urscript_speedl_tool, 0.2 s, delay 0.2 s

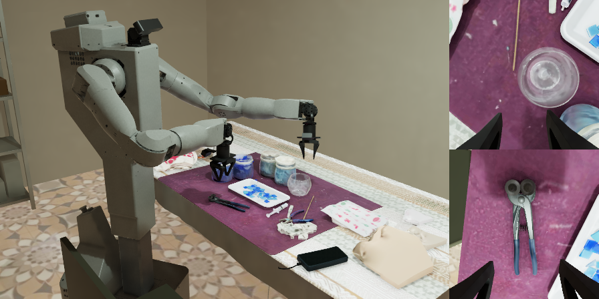R -7 746 1714, 0 100 0, 59 1 81, 59. L 380 701 1823, -3 93 -35, -96 8 27, 40. Camera 876, 0 34 94, 100 0 0

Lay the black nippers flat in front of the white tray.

halt
